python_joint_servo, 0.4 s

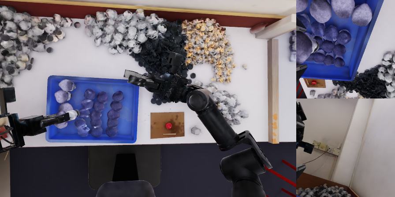R joints -14 -33 39 -85 -93 35 48, 383 -10 258, 19 93 30, 35 22 -91, 62. L joints -7 95 -50 -127 126 26 4, 239 232 187, 16 -63 -76, 8 -75 65, 56. Camera 322 -5 854, -2 -12 -99, 0 -99 12
right.servo_j([-0.244, -0.577, 0.684, -1.484, -1.627, 0.606, 0.841])
right.gripper.move(0.062)
left.servo_j([-0.118, 1.653, -0.874, -2.209, 2.200, 0.452, 0.064])
left.gripper.move(0.056)

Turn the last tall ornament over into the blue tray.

left.servo_j([-0.106, 1.702, -0.865, -2.331, 2.173, 0.497, 0.360])
left.gripper.move(0.044)
